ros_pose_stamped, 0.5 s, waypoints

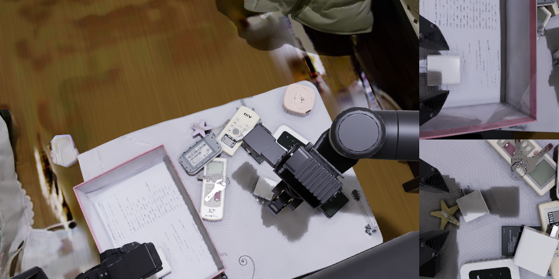R 250 -144 45, 0 0 -100, 46 -89 0, 56. L 190 171 69, 8 -40 -91, -98 -19 0, 60. Camera 159 55 905, 29 -9 -95, -29 -96 0
right_pose: {position: {x: 0.2499, y: -0.1437, z: 0.0451}, orientation: {x: -0.972, y: -0.234, z: -0.001, w: 0.000}}
right_gripper: {position: 0.0564}
left_pose: {position: {x: 0.1899, y: 0.1707, z: 0.0688}, orientation: {x: 0.754, y: -0.623, z: 0.162, w: 0.134}}
left_gripper: {position: 0.0604}

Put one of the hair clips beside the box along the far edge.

right_pose: {position: {x: 0.2503, y: -0.1448, z: 0.0143}, orientation: {x: -0.978, y: -0.207, z: 0.002, w: 0.002}}
right_gripper: {position: 0.0551}
left_pose: {position: {x: 0.1903, y: 0.1721, z: 0.0718}, orientation: {x: 0.754, y: -0.623, z: 0.161, w: 0.133}}
left_gripper: {position: 0.0618}
